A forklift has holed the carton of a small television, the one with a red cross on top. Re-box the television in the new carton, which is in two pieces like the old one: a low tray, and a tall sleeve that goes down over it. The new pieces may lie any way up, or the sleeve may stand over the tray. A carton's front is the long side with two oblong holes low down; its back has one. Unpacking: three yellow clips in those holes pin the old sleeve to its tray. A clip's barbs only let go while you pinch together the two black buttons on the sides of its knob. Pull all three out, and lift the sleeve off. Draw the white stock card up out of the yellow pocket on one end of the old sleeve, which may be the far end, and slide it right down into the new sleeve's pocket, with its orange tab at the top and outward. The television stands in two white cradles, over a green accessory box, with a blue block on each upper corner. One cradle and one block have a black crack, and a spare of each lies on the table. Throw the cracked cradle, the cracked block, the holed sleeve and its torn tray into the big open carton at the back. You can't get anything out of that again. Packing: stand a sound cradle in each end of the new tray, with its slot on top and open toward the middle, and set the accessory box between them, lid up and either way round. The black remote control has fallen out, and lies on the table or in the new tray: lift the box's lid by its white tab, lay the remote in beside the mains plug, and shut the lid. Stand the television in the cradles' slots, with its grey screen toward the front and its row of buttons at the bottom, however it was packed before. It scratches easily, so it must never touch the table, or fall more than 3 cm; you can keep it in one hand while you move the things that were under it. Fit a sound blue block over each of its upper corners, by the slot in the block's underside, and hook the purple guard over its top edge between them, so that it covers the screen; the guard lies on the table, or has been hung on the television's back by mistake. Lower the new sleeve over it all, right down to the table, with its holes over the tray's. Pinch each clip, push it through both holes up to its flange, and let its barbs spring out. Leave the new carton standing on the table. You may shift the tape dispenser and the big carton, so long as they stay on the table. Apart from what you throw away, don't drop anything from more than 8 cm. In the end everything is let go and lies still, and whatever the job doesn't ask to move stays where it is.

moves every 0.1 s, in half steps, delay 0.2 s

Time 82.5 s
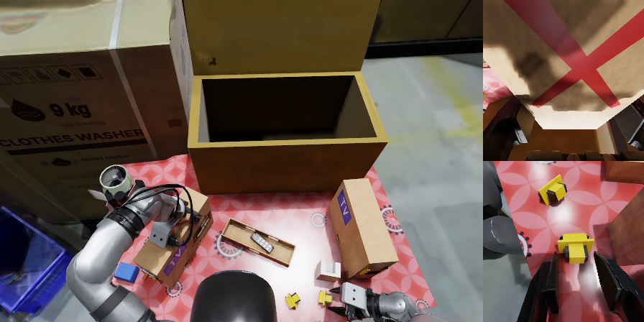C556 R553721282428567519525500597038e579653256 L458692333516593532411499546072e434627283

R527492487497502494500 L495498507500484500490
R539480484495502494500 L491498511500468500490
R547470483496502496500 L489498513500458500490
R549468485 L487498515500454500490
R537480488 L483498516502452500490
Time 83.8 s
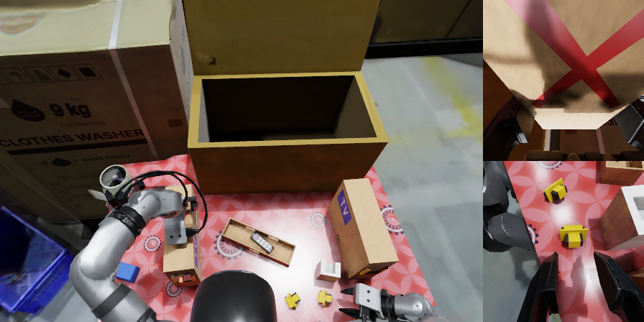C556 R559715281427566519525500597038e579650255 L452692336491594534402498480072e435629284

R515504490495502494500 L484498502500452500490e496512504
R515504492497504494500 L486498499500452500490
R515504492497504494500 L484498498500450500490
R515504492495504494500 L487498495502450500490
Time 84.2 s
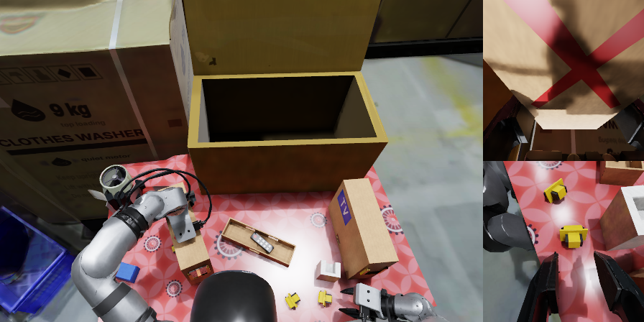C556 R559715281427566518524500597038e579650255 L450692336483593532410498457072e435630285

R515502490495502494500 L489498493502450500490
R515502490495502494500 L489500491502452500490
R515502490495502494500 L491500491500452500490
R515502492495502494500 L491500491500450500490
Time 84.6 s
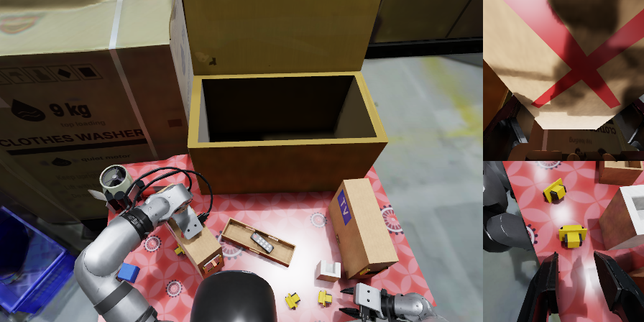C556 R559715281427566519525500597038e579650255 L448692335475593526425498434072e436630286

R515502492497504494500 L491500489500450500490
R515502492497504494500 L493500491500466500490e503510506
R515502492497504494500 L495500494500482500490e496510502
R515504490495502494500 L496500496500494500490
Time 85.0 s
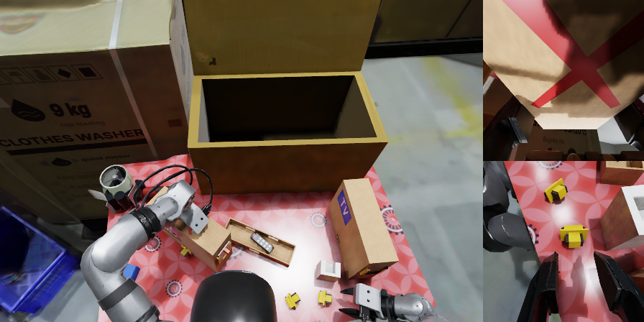C556 R559715281427566518524500597038e579650255 L448692333469593519445498417072e438630288

R515504490495502494500 L496500496
R515502490495502494500 L496500496
R515502492495502494500 L498500496
R515502492497502494500 L498502496
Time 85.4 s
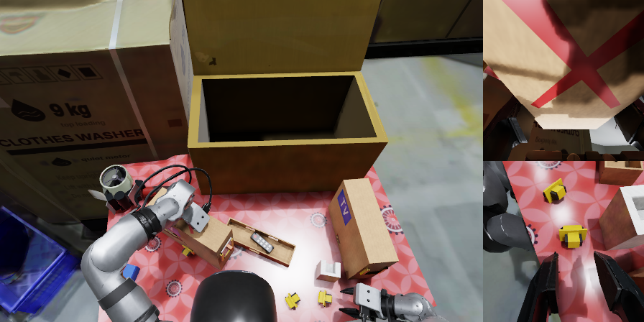C556 R559715281427566519525500597038e579650255 L448692333469593518449499414072e437631288

R515504492497504494500
R516504494497504494500 L498500498
R515504492495502494500 L498500498
R515504490495502494500 L498500498
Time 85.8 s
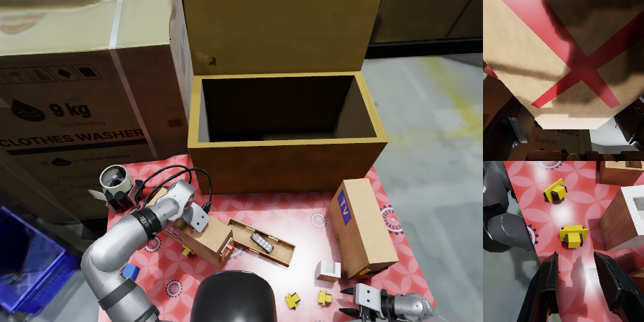C556 R559715281427566518525500597038e579650255 L448692333469593518449499414072e437631288

R515502492495502494500 L498500496
R515504492497504494500 L498500496
R515504492497504494500 L498500498
R515502492497504494500 L498502498
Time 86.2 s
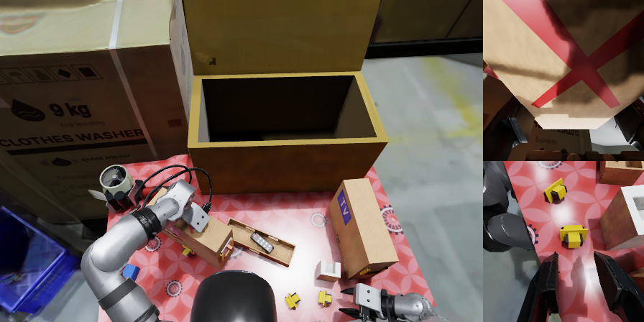C556 R559715281427566518524500597038e579650255 L448692333469593518449499414072e437631288

R515502490495502494500 L498502498
R515504490495502494500 L498500496
R515504490495502494500 L498500498
R515502490495502494500 L498502496
R515502492495502494500 L498502496
R515504492497502494500 L498500498
R515504492497504494500 L498500498
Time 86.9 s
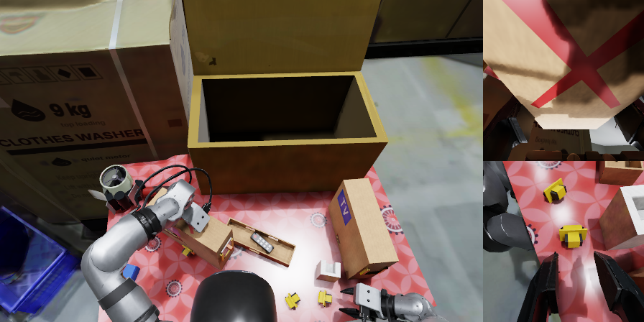C556 R559715281427566518525500597038e579650255 L448692333469593518449499414072e437631288

R515504492497504494500 L498502498
R513502491495502494500 L498502496
R513502491495502494500 L498500498
R513504491495502494500 L498502498
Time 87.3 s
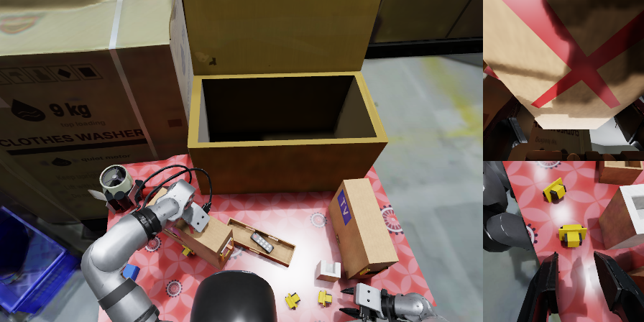C556 R559715281427566519525500597038e579650255 L448692333469593518449499414072e437631288

R515504490495502494500 L498500498500498502514
R515504490495502494500 L498500498500498502509
R515504490495502494500 L496502498500498502507
R515504492497502494500 L498500502
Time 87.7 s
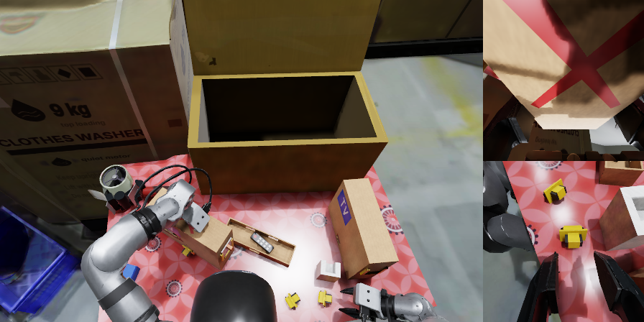C556 R559715281427566519525500597038e579650255 L448692333468593517449498414075e437631288

R515504492497502494500
R515504492495502494500
R513504491495502494500 L500496502
R513504493495502494500 L500496502
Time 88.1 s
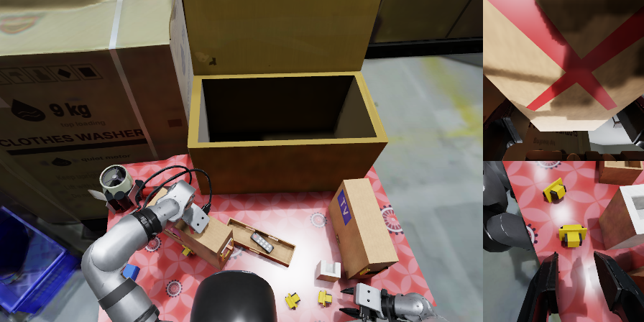C556 R559715281427566519525500597038e579650255 L447693332468593516449497414079e437631288

R513504493497504494500 L498498504
R515504490497502494500 L498496504
R515502490495502494500 L498496504
R515502488495502494500 L498496504
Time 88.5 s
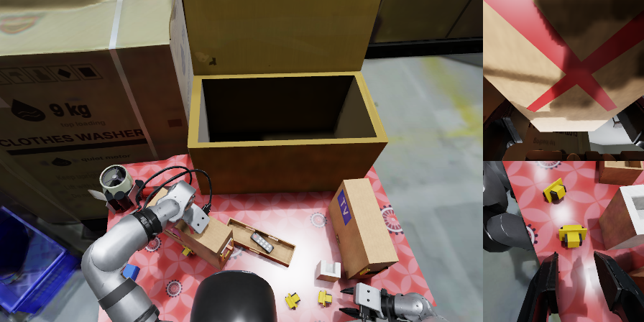C556 R559715281427566519525500597038e579650255 L447693332468593516450497414079e437631288

R515504488495502494500 L498496504
R515504490495502494500 L498496504
R515504490495502494500 L498496504
R515504490495502494500 L498496504
R515504490495502494500
R515504490495502494500
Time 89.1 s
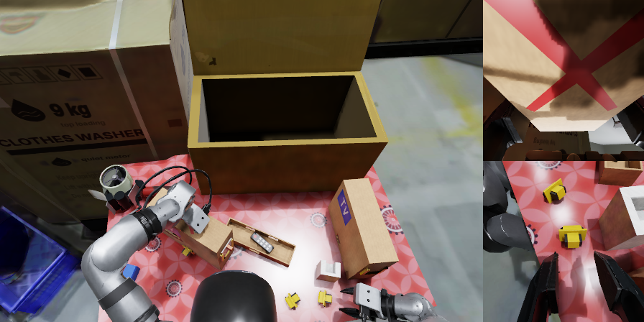C556 R559715281427566519525500597038e579650255 L447693332467593516449497414079e437631288

R515504492497504494500
R515504492497504494500
R515504492495502494500
R515504490495502494500
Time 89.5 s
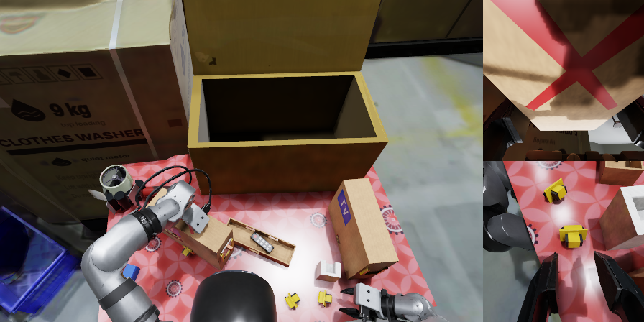C556 R559715281427566519525500597038e579650255 L447692332467593517450498414079e437631288

R515504490495502494500
R515504492497504494500
R515504492497504494500
R513504491495502494500
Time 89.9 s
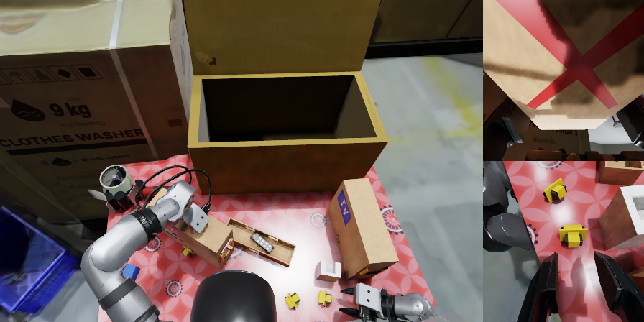C556 R559715281427566518524500597038e579650255 L447692332467593517450498414079e437631288

R513504491495502494500
R513504489495502494500
R515504490495502494500
R515504490495502494500
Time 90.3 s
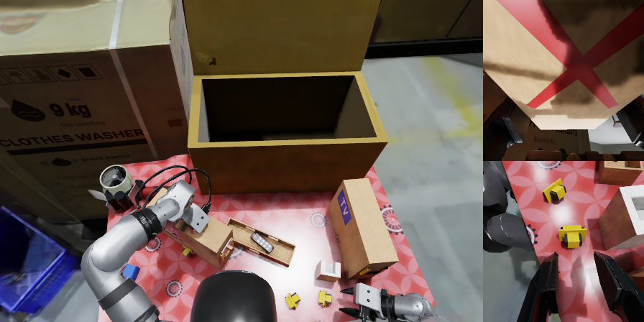C556 R559715281427566519525500597038e579650255 L447692332467593517450498414079e437631288

R515504490495502494500
R515504490495502494500 L509476493
R515504490495502494500 L519450488
R515504490495502494500 L527436483
R515504492497502494500 L528438479
R515504492497502494500 L522452478494508499500
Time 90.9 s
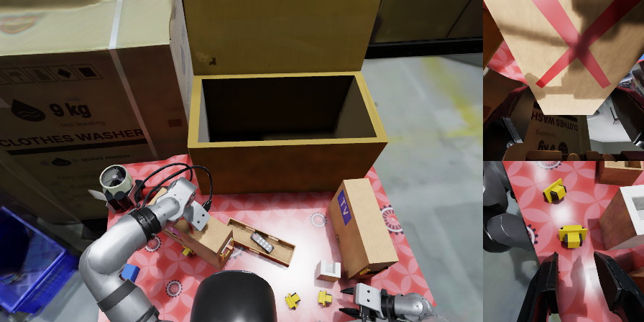C556 R559715281427566519525500597038e579650255 L448686332466592519450499414079e438629287

R515504492497502494500 L516466476494514497500
R513504491495502494500 L507482473494524497500
R513504491496502496500 L503492472492528499500e485484471
R513504491496502496500 L501498468490534501500e483486470
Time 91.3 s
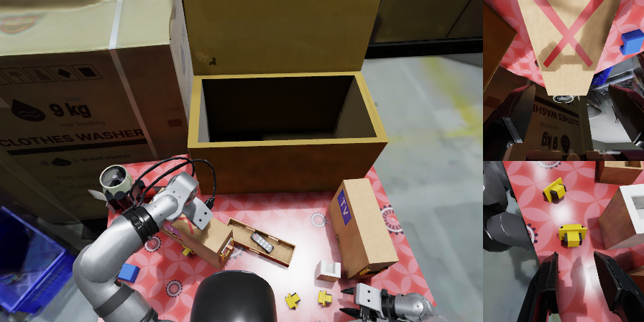C556 R560715281428566519525500597038e579650255 L451677329468593520446499416079e437625283

R513504493495504494500 L497506464488536499500
R513502493497504494500 L492514459486540499460
R513502493495502494500 L492512461488542501460
R515504490495502494500 L490510461488544503474
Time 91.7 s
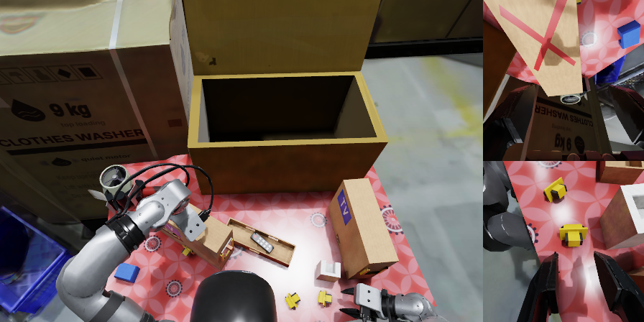C556 R559715281427566518525500597038e579650255 L450675324474594522431497427072e433623278

R515504490495502494500 L490512457488546503493
R515504490497502494500 L490514457488546505500
R515504490497502494500 L490518455489548507500
R515504490495502494500 L492524457489548507500
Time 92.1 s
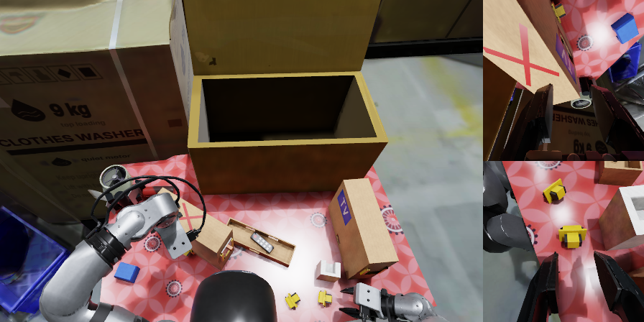C556 R559715281427566519525500597038e579650255 L448676318480595523415495447040e427626272

R515504488495502494500 L492530459486548505500
R515504490495502494500 L499542466488548505500
R515504490495502494500 L503550472488548505500
R515504490495502494500 L508562479490548505500
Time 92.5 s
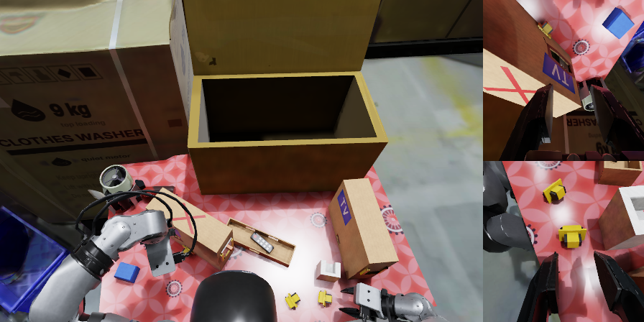C556 R559715281427566519525500597038e579650255 L445679312484596524405491471039e423630268

R515504492495504494500 L511570485492548503500
R515504492495504494500 L513576493496548500500
R513504493495504494500 L516576500500548496500
R513504493497502494500 L519574506503548494500
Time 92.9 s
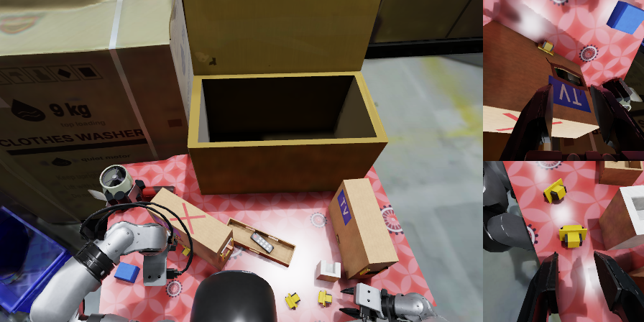C556 R559715281427566518525500597038e579650255 L446689309489596524401489499039e421633268

R513504491497502494500 L519572508505548491500
R515504490497502494500 L519568508507546491500
R515504490495502494500 L517560510507540491500
R515504490495502494500 L515546507507532491500
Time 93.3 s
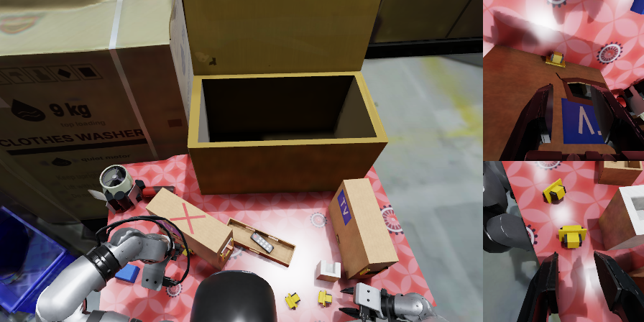C556 R559715281427566519525500597038e579650255 L448702311500596527403493525039e421636270

R515504488495502494500 L512538503505524491500
R515504490495502494500 L510534499503520492500
R515504490495502494500 L507532493501516494500
R515504490495502494500 L507526493500512496500
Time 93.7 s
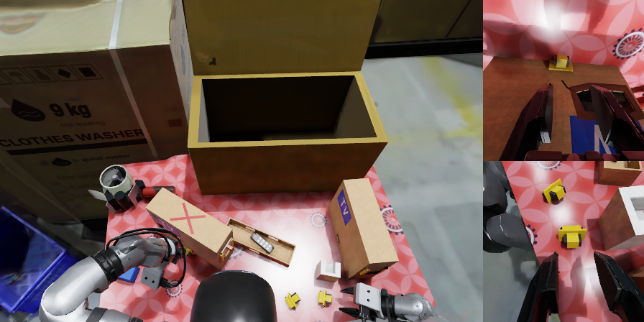C556 R559715281427566519525500597038e579650255 L449710313510594531409496541039e421639271

R515504492495502494500 L507524491500510496500
R515504490495502494500 L507524489498510496500
R511502493498504496500 L507522491497510494500
R512502495 L507522489497508494500
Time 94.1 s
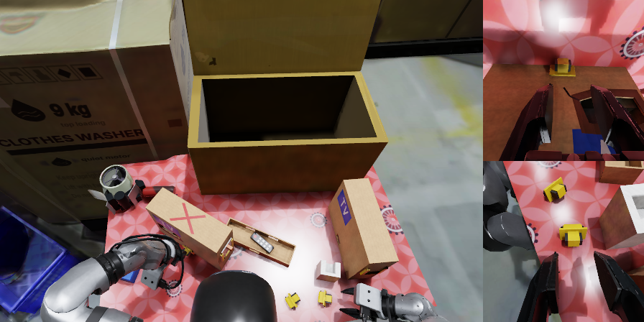C556 R560715280428567518524500597038e579650255 L450714314514593533412497547039e420640271

R510502495 L505520491498508496500
R510502497 L507514489498506498500
R510502495 L505510489
R510502495 L507510487
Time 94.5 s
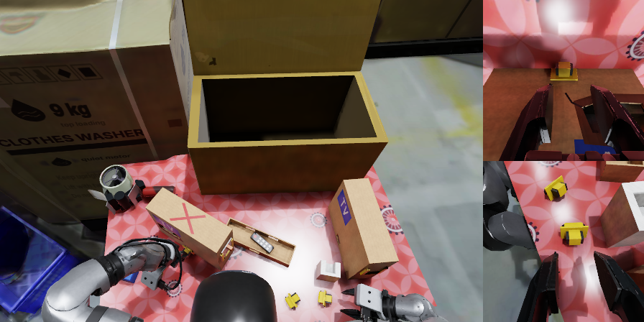C556 R560715280428567518525501597038e579650255 L450716314517593533414498550039e420641271

R508502495 L505510487
R508502495 L505510487
R508502495 L507508485494502499500
R507502493 L507508487494502499500
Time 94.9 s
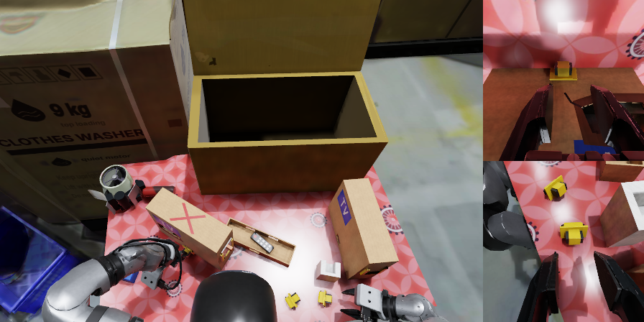C556 R560715280428567518525500597038e579650255 L450716315517592534414498551039e420641272

R507502493 L507508485494502499500
R508502495 L507508485494502499500e498510498
R508502495 L505508487
R507502493 L505506491
R508502495 L506502495
R508502495 L505506491
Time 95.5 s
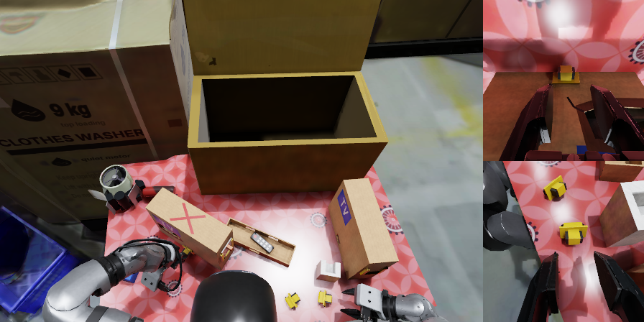C556 R560715280428567519525500597038e579650255 L450717314518593532414499551039e420642272

R507502493 L505506489
R508502495 L505506489
R508502495 L505506487
R507502493 L505506489
R508502495 L505506489
R508502495 L505506489
R507502493 L505506489
R508502495 L505506489
R508502495 L505506489
R507502493 L505504491
R508502495 L504502496
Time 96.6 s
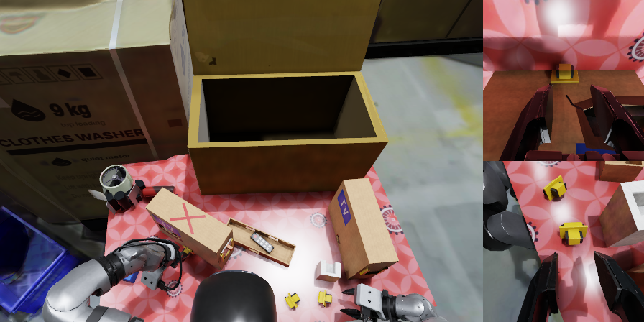C556 R560715280428567519525500597038e579650255 L450717314518593532414498551039e420642272

R508502495 L502502496
R507502493
R508502495 L508518499502500498500
R508502495 L512530503502500496500
R507502493 L513528505
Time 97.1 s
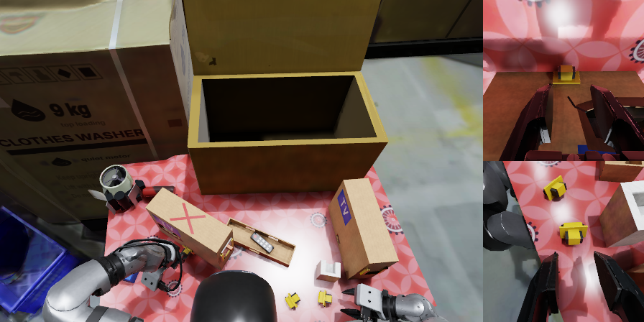C556 R560715280428567519525500597038e579650255 L451717313518593532414499552039e420642272

R508502495 L505522510
R508502495 L503522510
R507502493 L501522508
R508502495 L501518506
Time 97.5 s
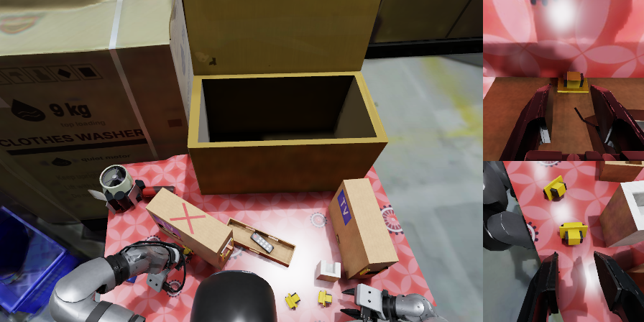C556 R560715280428567519525500597038e579650255 L453722314520593532415501552039e421644275

R508502495 L501514506
R507502493 L500514504
R508502495 L498510502
R508502495 L498510502
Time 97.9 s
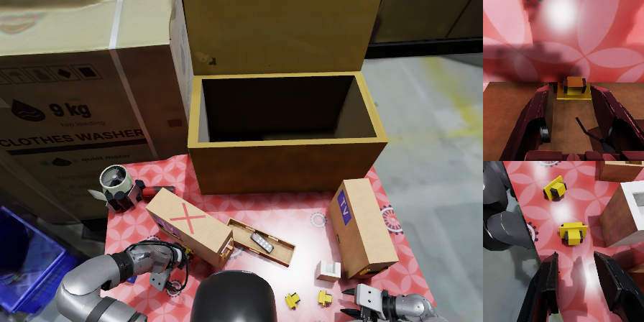C556 R560715280428567519525500597038e579650255 L454725315520593532415501552039e422646277

R507502493 L500510502
R508502495 L498510502
R508502495 L498508500
R507502493 L498504500502500500460
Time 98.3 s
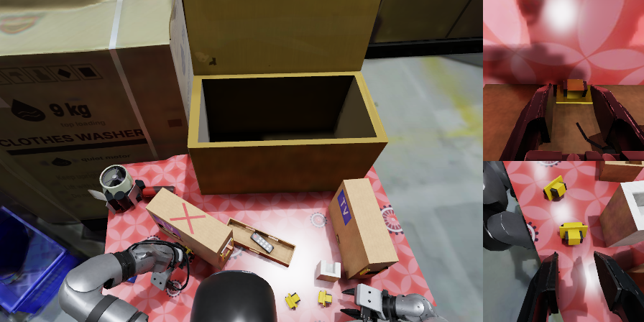C556 R560715280428567519525500597038e579650255 L454726315520592532415501552039e422647278

R508502495 L498504498500500500461
R508502495 L498502498500500500476
R507502493 L500502496500500500485
R508502495 L500502496500500500485
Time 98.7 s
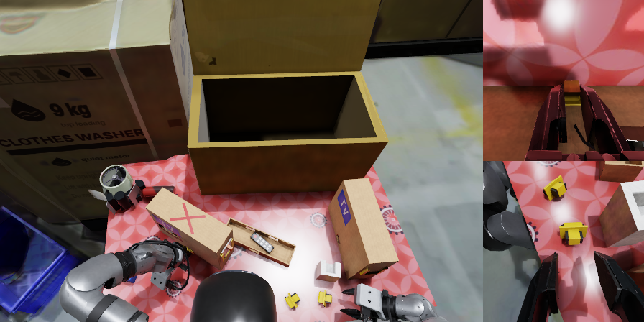C556 R560715280428567519525500597038e579650255 L454727316520592533415500552016e422647278

R508502495 L498502498500500500485
R507502493 L500502496
R508502495 L498502496
R508502495 L498502496
R507502493 L500502498
R508502495 L500502496
R507502493 L500502496
R509502493 L500502496
R510502495 L500502496
R508502495 L500502496
R508502495 L500502496
R508502495 L500502496
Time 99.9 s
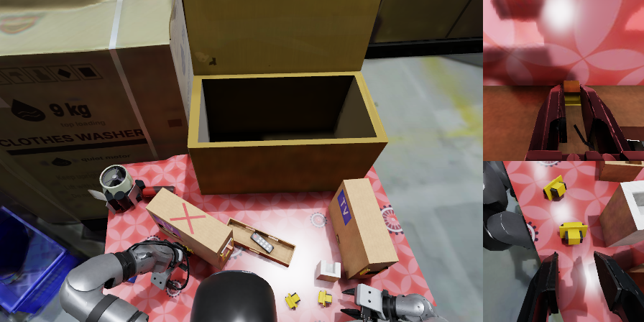C556 R560715280428567519525500597038e579650255 L454727316520592533415499552016e422647278

R508502495 L500502496
R508502495
R508502495
R508502495
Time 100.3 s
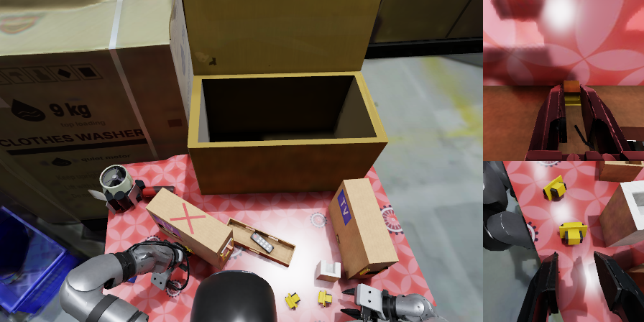C556 R560715280428567519525500597038e579650255 L454727316520592533415500552016e422647278

R508502495
R508502495
R506500497
R506500499
hold
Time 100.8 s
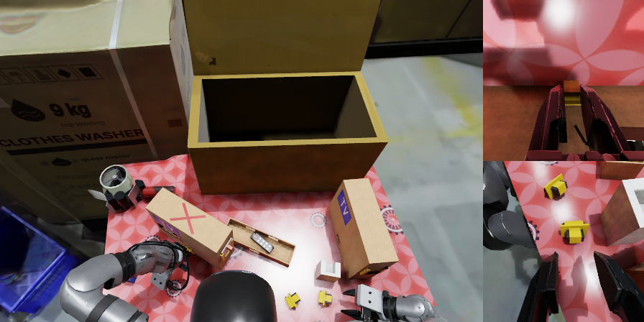C556 R560715280428567518526501597038e579650255 L454727316520592534415500552016e422647278

hold
hold
hold
hold
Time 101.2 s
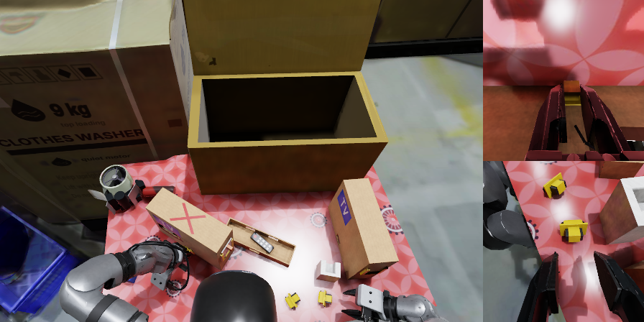C556 R561715280429568519526501597038e579650255 L454727316520592534415500552016e422647278

hold
R472488505505500514488 L486502479
R443478510513502527488 L474502458
R447478509512502525493 L480500464
R439480512515504529500 L496484480498502500490
R429478515515506533500 L507468493498500500490
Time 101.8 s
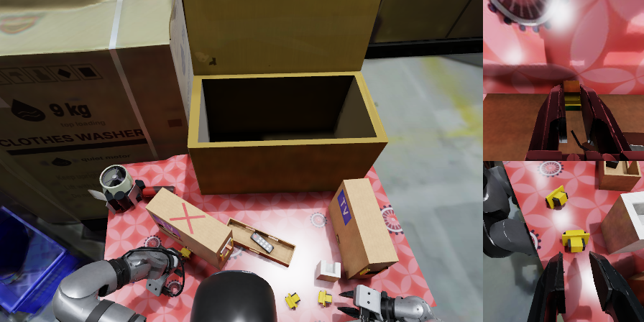C556 R557713280424562521527500596027e579651254 L450727311519593533414499551016e420646274

R439480512513504529500 L506470497
R435480510513504529500 L511484489494494501490
R425480511513506533500 L511492485490492503490
R432482507511504529500 L511492487492492503490
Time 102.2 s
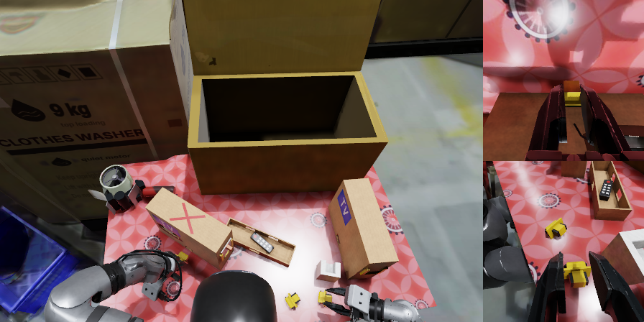C556 R547710283417547529532497595027e579653254 L450724308518594530414500551016e419645271

R433478509511504529500 L515490487490490503490
R425476511513506531500 L519486484486488505490
R431478509511504529500 L519486486488488505490
R431476511511504529500e495534488 L521486484486486505490
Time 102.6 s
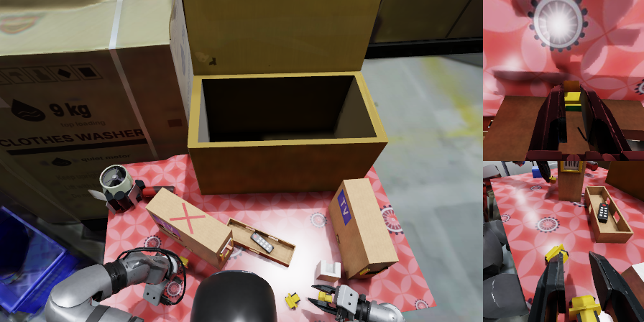C556 R537708285412531537537496593027e579657253 L450724304513596525411500546016e420644272

R425474517511506531500e493542487 L522484482484484506490
R428474519513506529500 L523484484484486504490
R430470525515504527500 L520484482484484504490
R426470527515504527500 L522484480484484506490
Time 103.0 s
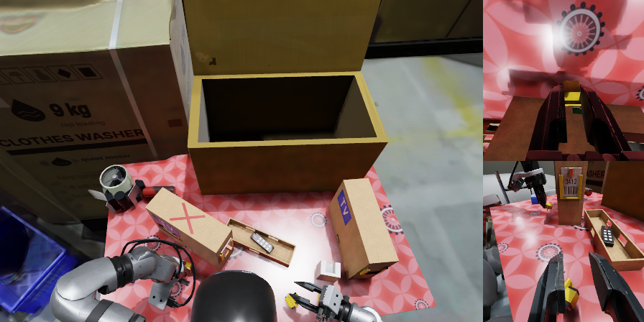C556 R526704288411513543543498590027e577663252 L453722300506598516408500539016e422643276

R424468527515504527500 L522482480484484506490
R427464531515504527500 L521492484486486503490
R427464535514504525500 L517502488488486503490
R427462537514504525500 L515508492490488503490
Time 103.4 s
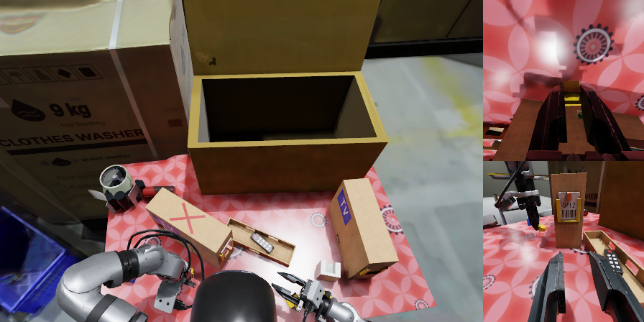C556 R514701293412496548548499588027e574671253 L455720295501600506405499531016e424642279

R444468526512502519500 L510508497492490503490
R454470521510502515500 L504510502496492502490e503516508
R458472518509500511500 L502512504e500516504
R458472518509500511500 L505510510
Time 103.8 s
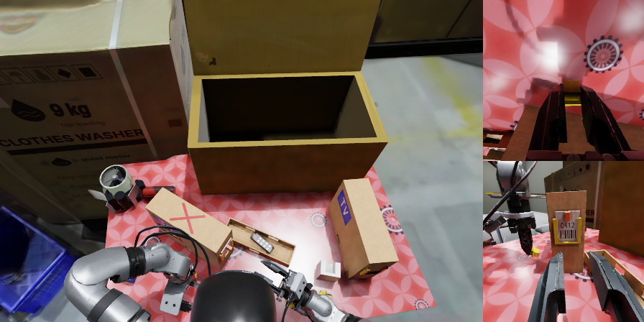C556 R504697299415483551551500586027e570679255 L457721293498600500404499527016e426643282

R461472514509500511500e478524502 L505506514
R467474511507500509500e480522500 L505506512
R473476511507498507500 L505504510
R477476506507496507500 L505504510
